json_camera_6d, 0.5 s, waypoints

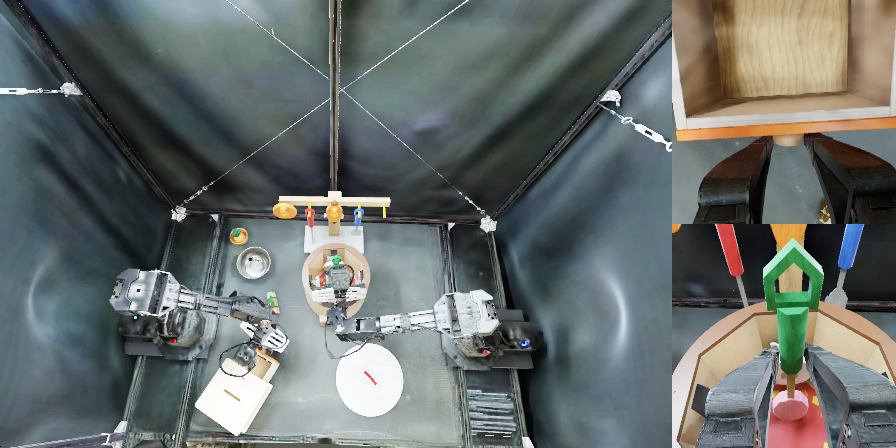R 0 133 1089, -8 -68 73, 100 -6 6, 18. L -219 386 1140, -16 66 74, -86 -45 22, 23. Camera 1252, 1 -44 -90
{"right": {"position": [0.000, 0.133, 1.089], "rotation": [0.000, -0.734, -0.679, 0.997, -0.055, 0.059], "gripper": 0.018}, "left": {"position": [-0.219, 0.386, 1.140], "rotation": [-0.476, 0.604, -0.639, -0.865, -0.454, 0.215], "gripper": 0.023}}

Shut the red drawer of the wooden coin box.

{"right": {"position": [0.000, 0.131, 1.086], "rotation": [-0.003, -0.722, -0.692, 0.996, -0.064, 0.061], "gripper": 0.000}, "left": {"position": [-0.251, 0.430, 1.119], "rotation": [-0.475, 0.598, -0.646, -0.864, -0.456, 0.213], "gripper": 0.000}}
